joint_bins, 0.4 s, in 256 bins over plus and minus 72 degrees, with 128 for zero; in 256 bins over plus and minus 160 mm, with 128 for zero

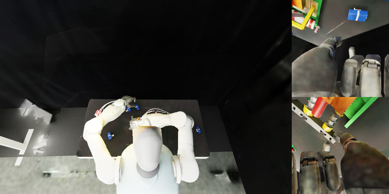R joints 104 -6 -43 86 -133 -15 3, 402 110 88, 37 14 -92, 9 -99 -12, 17, tips -35 -83 199, -31 -105 199, -18 -76 102, 2 -77 94, 20 -85 82. L joints 93 -34 -25 66 -75 -3 -2, 614 107 147, 10 -38 -92, 99 -3 12, 27, tips -46 82 195, -45 116 196, -20 77 100, 0 79 94, 18 86 83. Camera -91 25 1366, 54 -2 -84, -2 -100 1

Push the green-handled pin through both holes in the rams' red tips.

132 126 129 132 130 130 129 50 128 128 128 128 128 128 128 128 128 128 128 128 128 128 128 128 128 128 128 128 128 128 78 128 128 128 128 128 128 128 128 128 128 128 128 128 128 128
